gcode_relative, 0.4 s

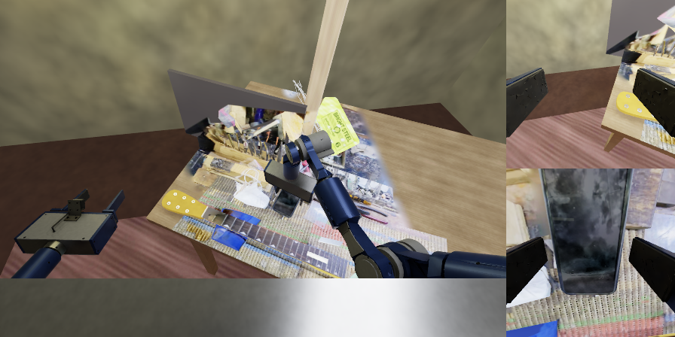R 548 -132 43, 21 -12 -97, -52 -86 0, 85. L 444 392 210, 92 -1 -38, -1 -100 -2, 86. Base. Camera 116 -1 761, 61 0 -79, 0 -100 0

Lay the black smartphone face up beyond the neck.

T1 G91 G1 X1.9 Y-1.6 Z-13.4 A0.0 B0.1 C0.0 S57.0
